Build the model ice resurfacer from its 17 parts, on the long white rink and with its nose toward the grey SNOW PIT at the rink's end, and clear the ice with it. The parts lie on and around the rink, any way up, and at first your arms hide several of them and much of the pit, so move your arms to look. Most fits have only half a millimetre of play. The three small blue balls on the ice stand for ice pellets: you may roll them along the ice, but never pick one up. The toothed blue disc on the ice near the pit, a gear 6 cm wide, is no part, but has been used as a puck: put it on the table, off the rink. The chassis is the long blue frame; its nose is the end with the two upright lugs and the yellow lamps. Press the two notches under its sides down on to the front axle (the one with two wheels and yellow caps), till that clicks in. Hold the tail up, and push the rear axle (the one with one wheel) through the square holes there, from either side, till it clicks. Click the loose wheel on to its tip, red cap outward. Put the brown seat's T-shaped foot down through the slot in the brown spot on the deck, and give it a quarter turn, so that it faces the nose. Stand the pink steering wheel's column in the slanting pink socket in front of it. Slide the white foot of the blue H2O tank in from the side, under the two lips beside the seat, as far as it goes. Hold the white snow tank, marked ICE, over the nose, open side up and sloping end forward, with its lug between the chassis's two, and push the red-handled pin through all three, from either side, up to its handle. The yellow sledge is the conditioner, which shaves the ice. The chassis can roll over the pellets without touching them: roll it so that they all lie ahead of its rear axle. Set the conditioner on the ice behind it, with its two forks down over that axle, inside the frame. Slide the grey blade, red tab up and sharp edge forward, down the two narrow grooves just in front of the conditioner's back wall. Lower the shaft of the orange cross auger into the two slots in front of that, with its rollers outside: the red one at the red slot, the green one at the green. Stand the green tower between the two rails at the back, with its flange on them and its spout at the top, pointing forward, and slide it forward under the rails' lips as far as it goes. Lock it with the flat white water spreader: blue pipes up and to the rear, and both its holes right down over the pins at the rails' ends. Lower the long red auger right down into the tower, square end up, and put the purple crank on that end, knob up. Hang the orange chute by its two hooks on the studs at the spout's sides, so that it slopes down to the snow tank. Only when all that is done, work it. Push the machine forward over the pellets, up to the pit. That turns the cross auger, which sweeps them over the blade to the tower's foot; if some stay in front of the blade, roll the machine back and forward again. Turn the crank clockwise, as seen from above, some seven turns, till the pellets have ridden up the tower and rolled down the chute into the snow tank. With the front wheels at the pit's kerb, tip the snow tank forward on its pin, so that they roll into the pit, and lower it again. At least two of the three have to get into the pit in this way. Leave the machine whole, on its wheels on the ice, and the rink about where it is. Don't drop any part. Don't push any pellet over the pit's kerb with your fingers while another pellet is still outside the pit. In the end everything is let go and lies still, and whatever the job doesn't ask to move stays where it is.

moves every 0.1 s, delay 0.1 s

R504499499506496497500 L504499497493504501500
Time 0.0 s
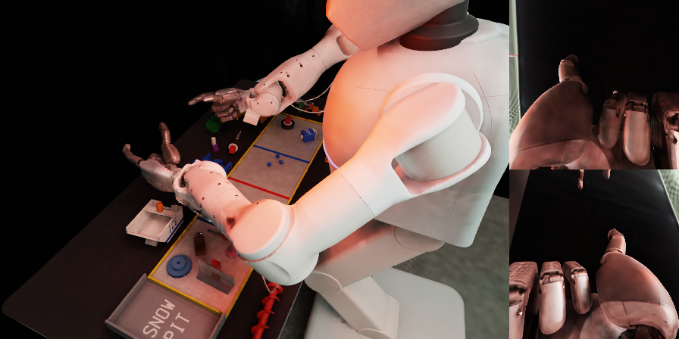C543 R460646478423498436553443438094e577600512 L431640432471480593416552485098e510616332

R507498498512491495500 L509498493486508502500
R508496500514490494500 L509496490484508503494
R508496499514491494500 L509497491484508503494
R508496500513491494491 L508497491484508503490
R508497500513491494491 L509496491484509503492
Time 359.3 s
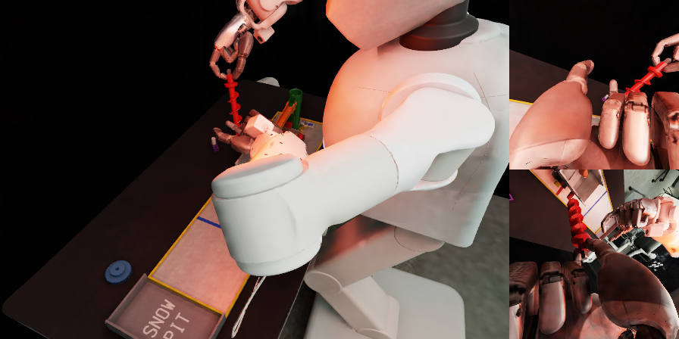C543 R488610468505588453596483478014e586547513 L482625426416480551546526585046e506576315

R539479539506491507490e554520519
R541483539507493507490e554524514
R542487538507495505490e553527510
R541491536507496504490e549530505
R540495535508498504490e546532500
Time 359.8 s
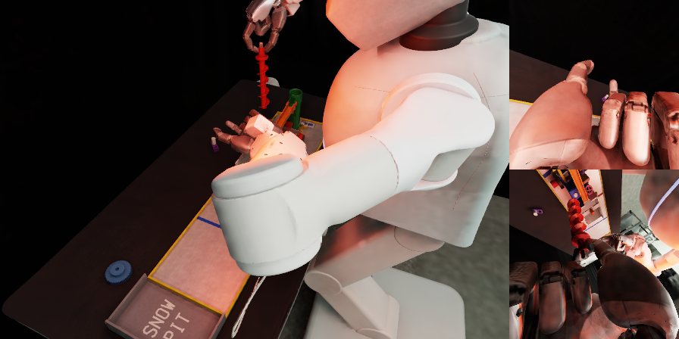C543 R510602489501594466599495490014e613560520 L482625426416480551546527585046e506576315

R539498533508501503490e543532497
R536500530507503502490e538532494
R533502527506503501490e532529491
R530504522505504500490e526527491
R525503518504504500490e521525491
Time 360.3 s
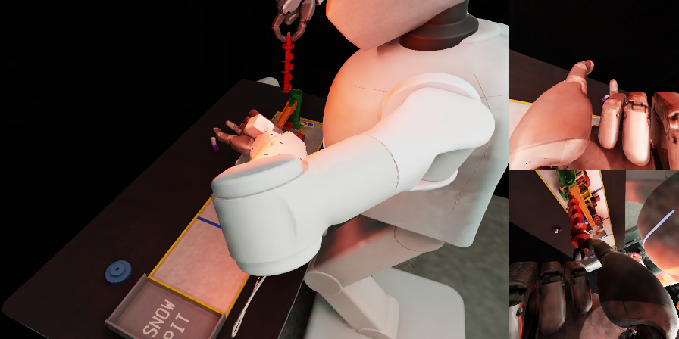C543 R529603504497598480599500486014e632575518 L482625426416480551546527585046e506576315

R520503514502504500490e516520492
R514503509502503500490e511514493
R508501505e506508496
R503500502e502503499
hold
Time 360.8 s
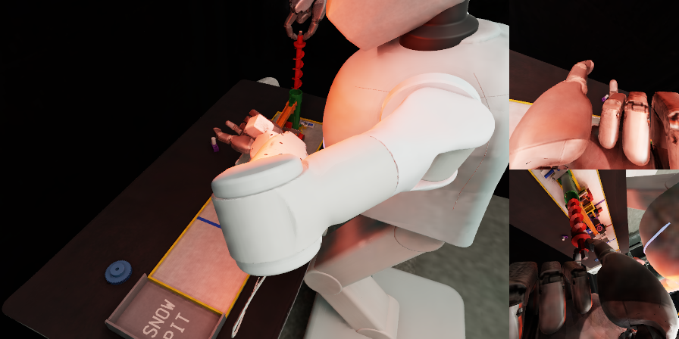C543 R536604508497599483598500482014e638582515 L482625426416480551546527585046e506576315

hold
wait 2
R501502499501502501490
R502503498502503502490
R501504499
R500505500e503495499
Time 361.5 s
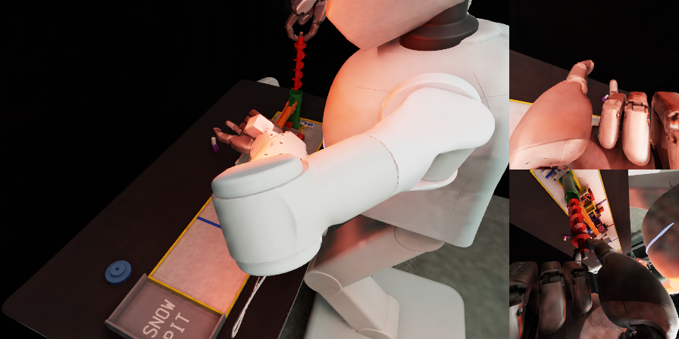C543 R536605508495599485598502479014e640584514 L482625426416480551546527585046e506576315

R500505500e503493499
R500506500
R500505500
R500505500
R500505500
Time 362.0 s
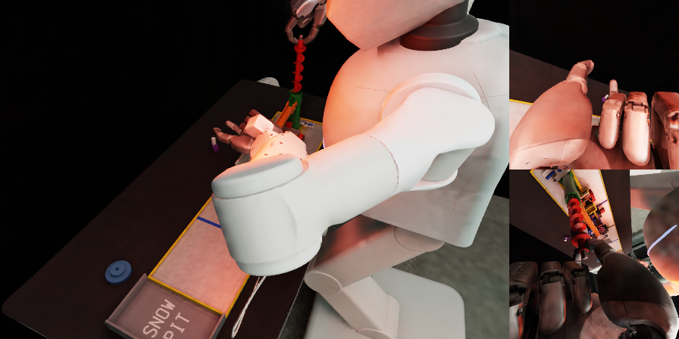C543 R536607508495599485598502479014e641583514 L482625426416480551546527585046e506576315

R500505500
R500507500
R500509500
R500510500
R500509500e502494499
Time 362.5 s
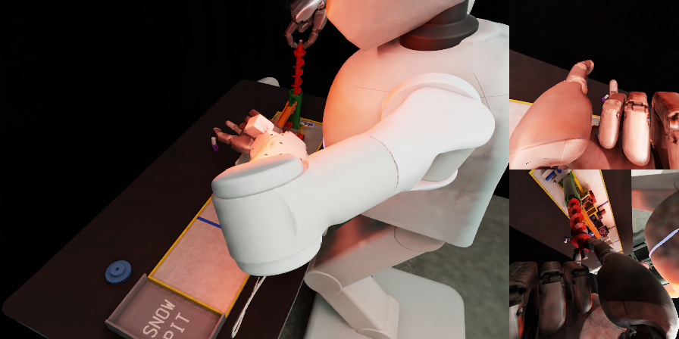C543 R536612508495599485598502479014e642583513 L482625426416480551546527585046e506576315

R500509500e502494500
R500510500
R500509500
R500509500
R500509501
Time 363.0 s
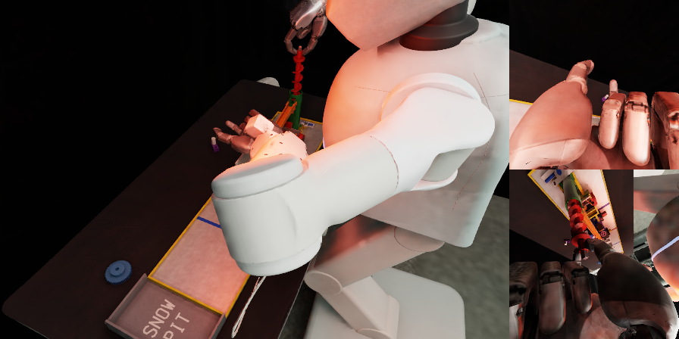C543 R536616508495599485598502479014e642582513 L482625426416480551546527585046e506576315

R500509501
R500509500
R500510500
R500510500
R500509501
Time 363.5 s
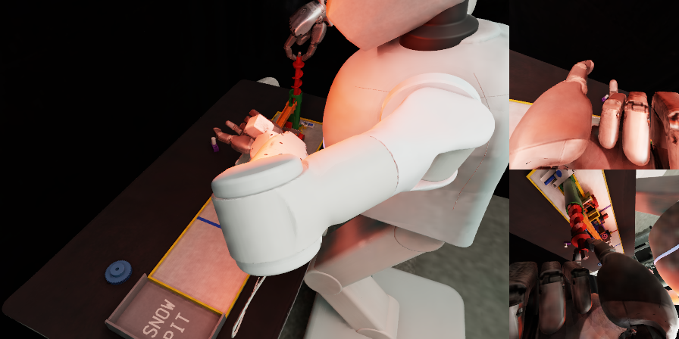C543 R536621508495599485598502479014e643582512 L482625426416480551546527585047e506576315

R500509501
R500509500
R500507500
R500505500
R500506501
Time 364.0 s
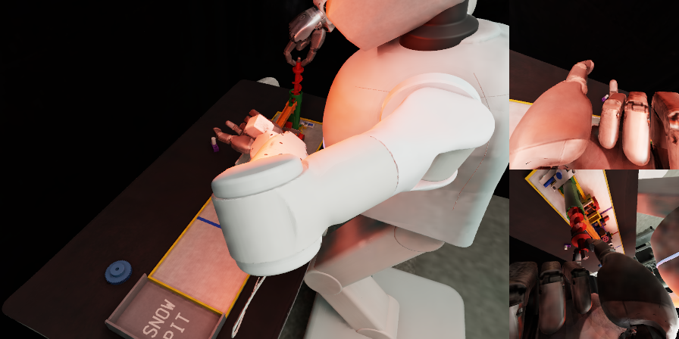C543 R536625508495599485598502479014e643582512 L482625426416480551546527585047e506576315

R500508501
R500509500
R500509500
R500509500
R500510500
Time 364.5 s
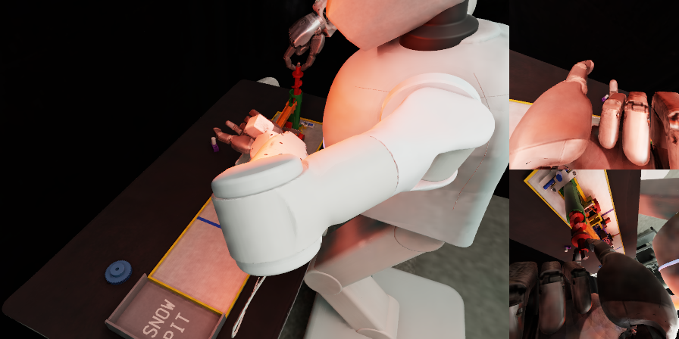C543 R536630508494599485598502479014e643581512 L482625426416480551546527585047e506576315

R500510501e498494502
R500509501e498494502
R500509500
R500509500
R500509500
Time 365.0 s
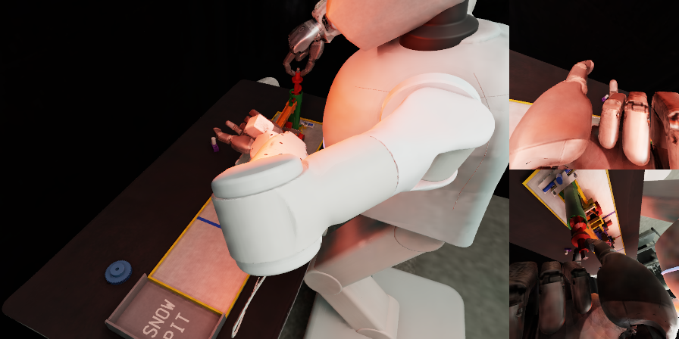C543 R536634508494599485598502479014e642580513 L482625426416480551546527585047e506576315

R500509500
R500509500
R500509501
R500506501
R500505500
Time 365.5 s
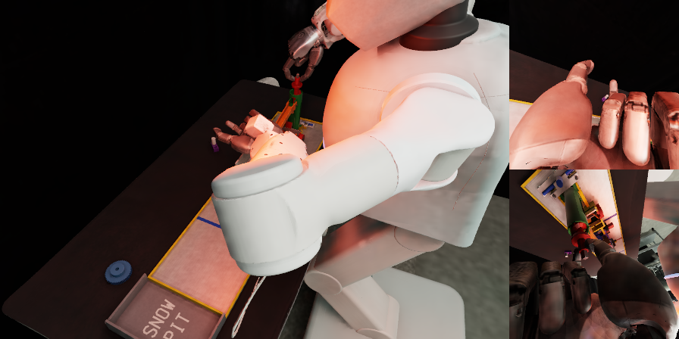C543 R536639508494599485598502479014e642579513 L482625426416480551546527585047e506576315

R500506500
R500506500
R500505500
R500505500
R500505501
